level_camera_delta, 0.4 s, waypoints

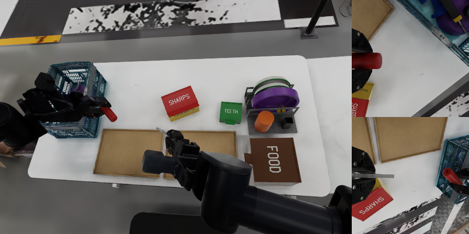R -126 678 235, -41 63 66, 36 -55 75, 7. L -376 671 363, 27 88 39, 73 -45 52, 27. Camera 858, -15 90 41, 99 16 0

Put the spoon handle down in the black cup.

R643492528483481450493 L391466559508539531473
